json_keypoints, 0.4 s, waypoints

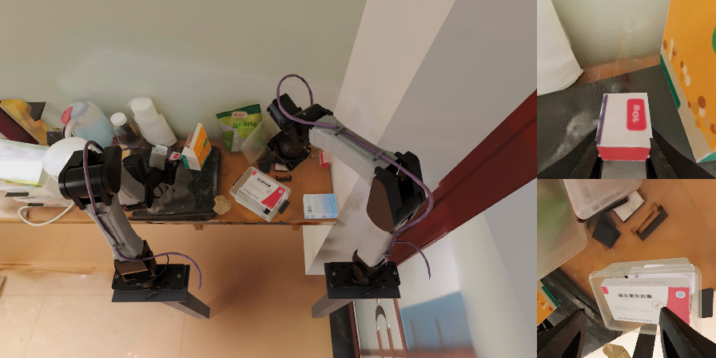R 310 -75 184, 23 20 -95, -69 -65 -30, 51. L 393 298 45, 84 -32 -44, -34 -94 4, 27. Camera -184 -23 922, 50 -1 -87, -1 -100 1
{"right": {"points": [282.8, -99.0, 298.0, 334.8, -51.8, 194.5, 285.8, -98.0, 172.9]}, "left": {"points": [292.4, 336.5, 98.0, 385.4, 276.2, 46.4, 401.2, 320.4, 44.5]}}

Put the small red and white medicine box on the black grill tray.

{"right": {"points": [309.6, -99.5, 282.7, 357.9, -82.7, 168.4, 292.0, -107.5, 159.0]}, "left": {"points": [296.9, 334.8, 89.4, 398.2, 290.7, 41.5, 404.4, 309.7, 41.3]}}
